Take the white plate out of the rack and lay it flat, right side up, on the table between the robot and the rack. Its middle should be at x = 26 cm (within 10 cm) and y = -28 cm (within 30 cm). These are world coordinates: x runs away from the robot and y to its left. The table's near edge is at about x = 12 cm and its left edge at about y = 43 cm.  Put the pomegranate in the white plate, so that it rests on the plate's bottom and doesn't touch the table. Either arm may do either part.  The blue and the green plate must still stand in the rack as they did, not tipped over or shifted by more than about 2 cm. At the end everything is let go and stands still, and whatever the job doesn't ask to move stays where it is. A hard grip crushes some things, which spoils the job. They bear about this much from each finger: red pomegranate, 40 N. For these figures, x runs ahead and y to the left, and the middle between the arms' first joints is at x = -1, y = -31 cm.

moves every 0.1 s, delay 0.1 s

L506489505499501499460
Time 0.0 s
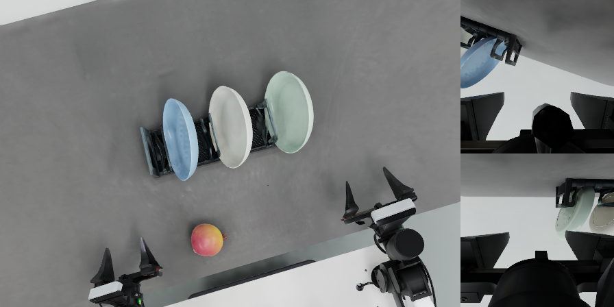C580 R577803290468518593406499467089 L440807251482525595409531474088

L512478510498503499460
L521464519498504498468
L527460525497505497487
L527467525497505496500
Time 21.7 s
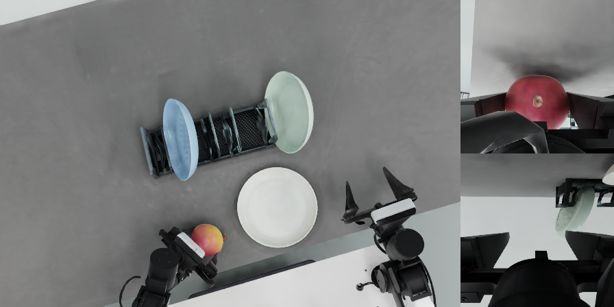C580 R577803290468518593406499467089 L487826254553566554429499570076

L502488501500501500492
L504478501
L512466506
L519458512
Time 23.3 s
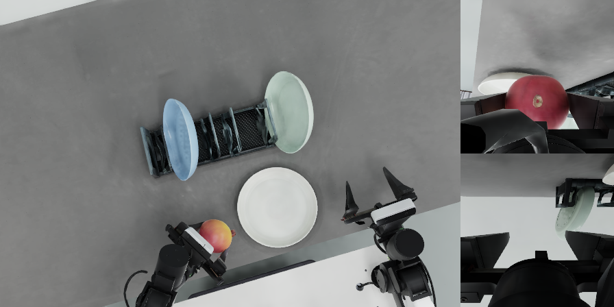C580 R577803290468518593406499467089 L492813256553566553429499571076

L511497506
L522495511
L530495515
L532497517
L529498516
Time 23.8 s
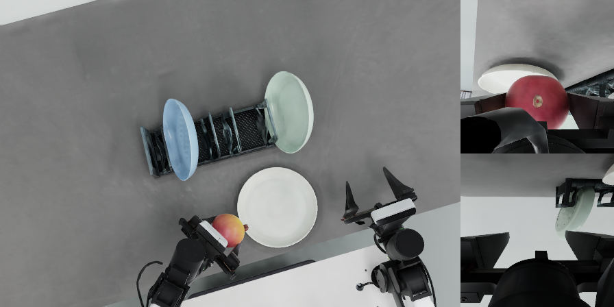C580 R577803290468518593406499467089 L503812261553567552430499572076

L529500516
L531502517
L529503516
L529506516
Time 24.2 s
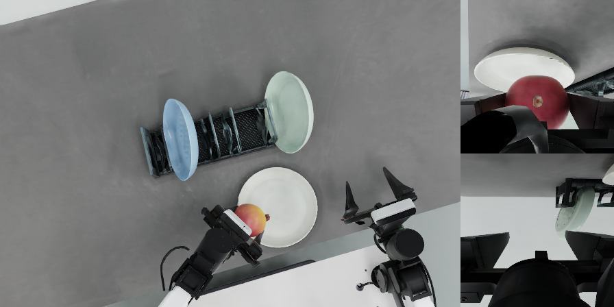C580 R577803290468518593406499467089 L515813267553567553430499571076

L529509516
L527510515
L515506510
L511508508
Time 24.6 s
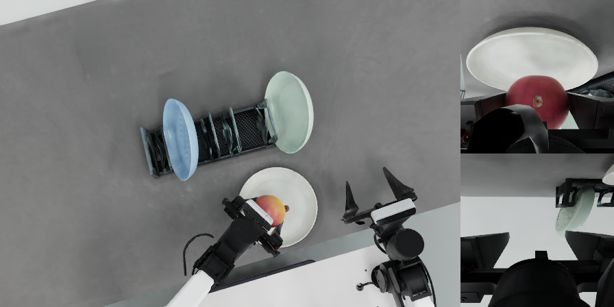C580 R577803290468518593406499467089 L525816271553566552430499572076

L511511507
L511512507
L506507505
L503507504
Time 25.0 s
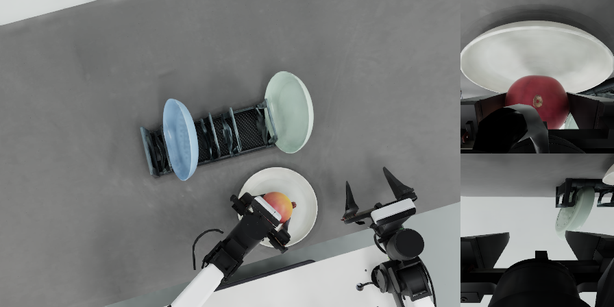C580 R577803290468518593406499467089 L529819273553567553430499571076

L502509503
L502510502
L501510501
L500507501
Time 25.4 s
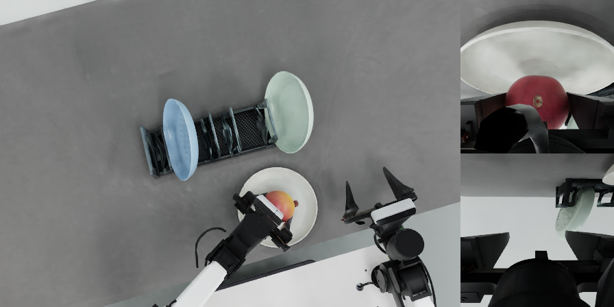C580 R577803290468518593406499467089 L530822274553566553430499571076

L499508500
L498510500
L497512500
L497510499
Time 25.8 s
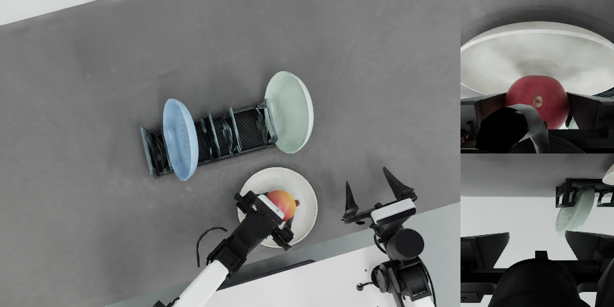C580 R577803290468518593406499467089 L531823275553566553430499571076

L497507499
L497505499
L497505499
L497506499
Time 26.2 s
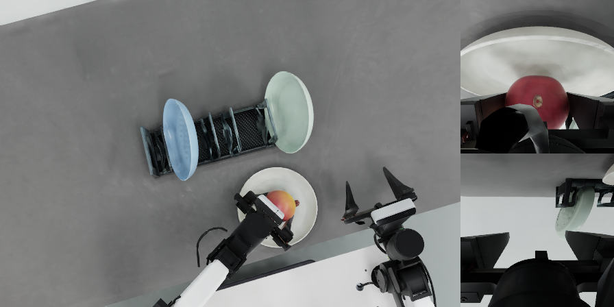C580 R577803290468518593406499467089 L530824275553566553430499571076

L498504499
L498502500
hold
hold
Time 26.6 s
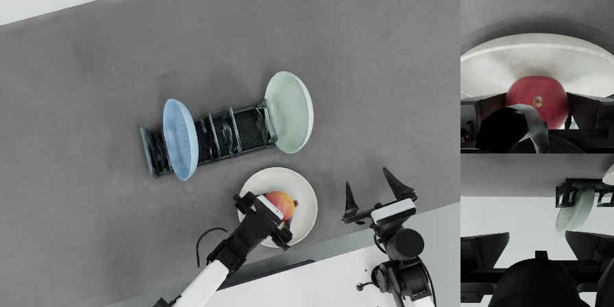C580 R577803290468518593406499467089 L530825274553566553430499571076

L499501500500500500514
L499501500500500500514
L499501500500500500509
L497504498
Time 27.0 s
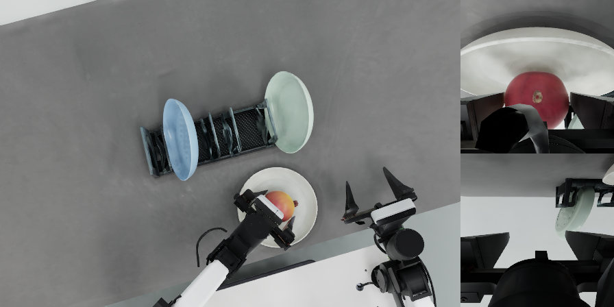C580 R577803290468518593406499467089 L531824275554565554429499571088

L498504498
L498504497
L499503498
L495493495
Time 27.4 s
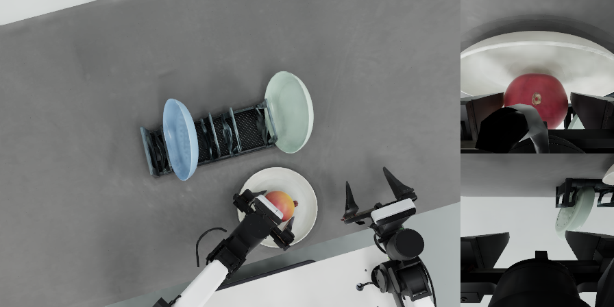C580 R577803290468518593406499467089 L530825275553566554429499571088

L492482491
L487466488
L484457485
L483453484
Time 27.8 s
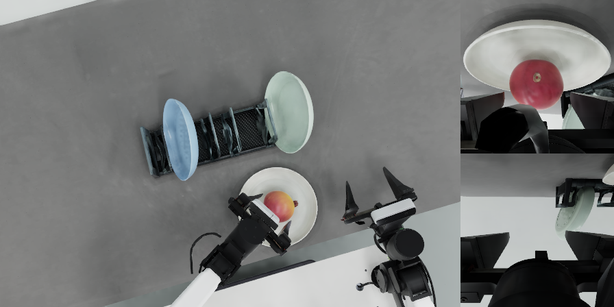C580 R577803290468518593406499467089 L525810270553565555429499570088

L485452485
L491472490
L496492495
L499503498
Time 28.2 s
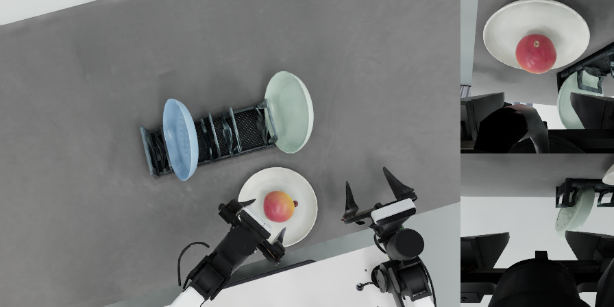C580 R577803290468518593406499467089 L522800267552566554429499570088

hold
hold
hold
hold
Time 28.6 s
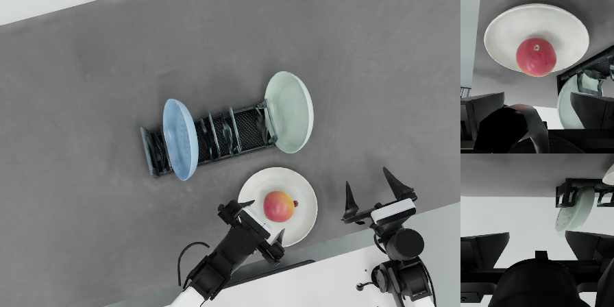C580 R577803290468518593406499467089 L522800267552566554429498570088

hold
hold
hold
hold
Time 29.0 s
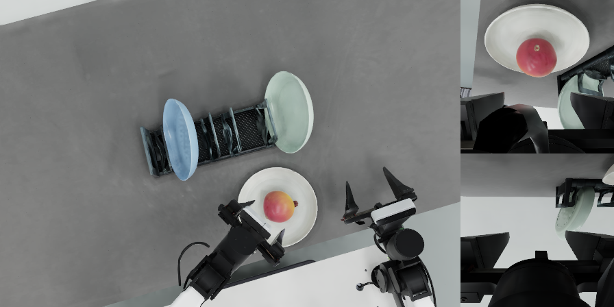C580 R577803290468518593406499467089 L522800267552566554429499571088

hold
hold
hold
hold
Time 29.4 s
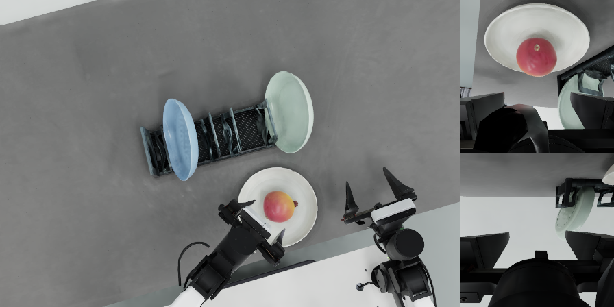C580 R577803290468518593406499467089 L522800267552566554429499571088

hold
hold
hold
hold
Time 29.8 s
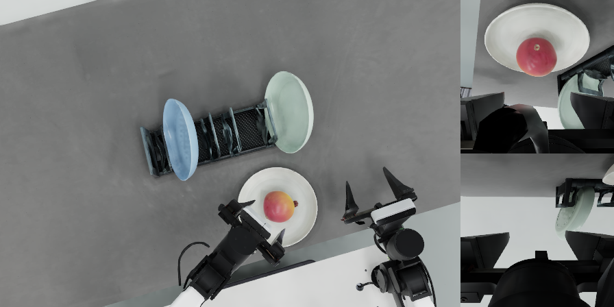C580 R577803290468518593406499467089 L522800267552566554429499571088

done
